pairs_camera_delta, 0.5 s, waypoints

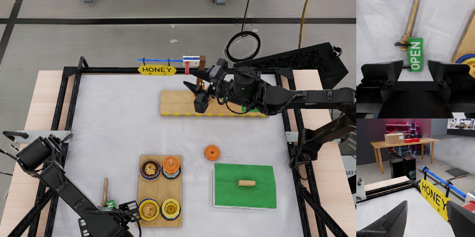R 37 -124 841, -87 -36 35, 48 -79 37, 39. L -219 321 902, -16 21 97, 94 -26 21, 49. Camera 1000, 1 -43 -90

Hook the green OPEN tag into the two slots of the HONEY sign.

R: position x=+0 y=+0 z=+0 rotation rx=+0.0 ry=+0.1 rz=+0.0 grip=+1 | L: position x=-3 y=+3 z=+16 rotation rx=-0.3 ry=+0.2 rz=+0.2 grip=-1
